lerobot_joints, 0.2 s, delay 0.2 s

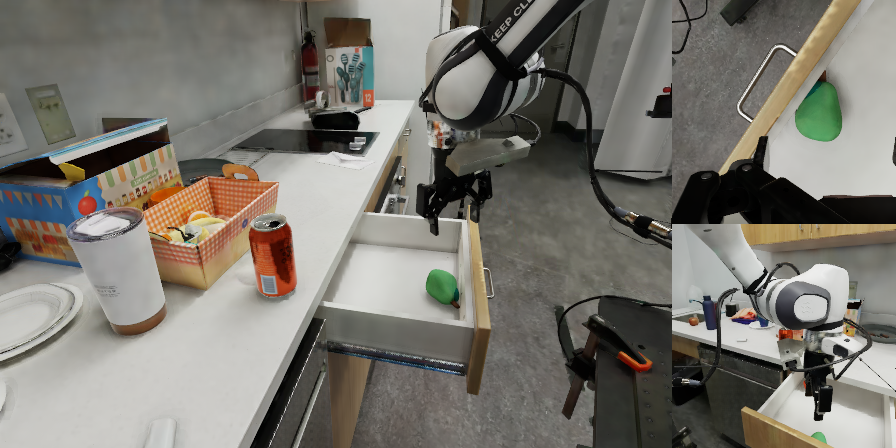R joints 1 10 -19 -132 0 135 21, 470 -160 213, -12 -2 -99, 61 79 -9, 88. Camera 307 501 571, 49 -74 -47, -84 -54 -4
{"j1.pos": 0.7, "j2.pos": 10.1, "j3.pos": -18.5, "j4.pos": -132.0, "j5.pos": 0.1, "j6.pos": 135.2, "j7.pos": 20.7, "grip.pos": 100}

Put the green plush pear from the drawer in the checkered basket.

{"j1.pos": -1.6, "j2.pos": 22.1, "j3.pos": -15.3, "j4.pos": -125.0, "j5.pos": -0.7, "j6.pos": 136.0, "j7.pos": 1.6, "grip.pos": 100}
